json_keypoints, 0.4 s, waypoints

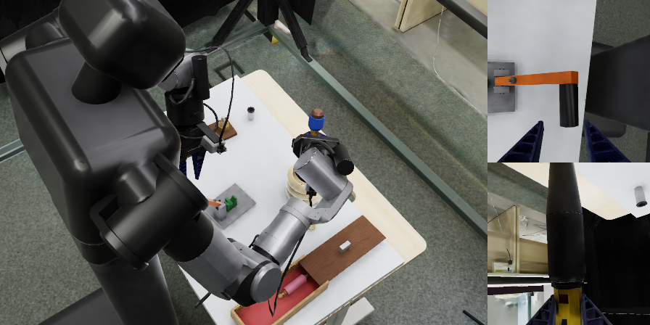R 500 -31 232, 48 62 -62, -77 64 5, 21. L 180 50 201, -24 -48 -84, -93 -14 34, 36. Camera -134 -641 1369, 32 47 -83, 83 -56 0
{"right": {"points": [442.1, -105.3, 306.1, 515.4, -43.9, 230.8, 483.9, -17.5, 232.8]}, "left": {"points": [208.5, 108.1, 302.6, 154.0, 46.2, 211.0, 206.3, 53.9, 191.9]}}

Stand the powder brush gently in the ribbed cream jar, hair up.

{"right": {"points": [439.7, -110.8, 263.5, 505.4, -42.7, 189.0, 490.1, -29.9, 189.9]}, "left": {"points": [208.6, 108.0, 302.5, 153.4, 46.1, 211.2, 206.9, 54.0, 191.6]}}
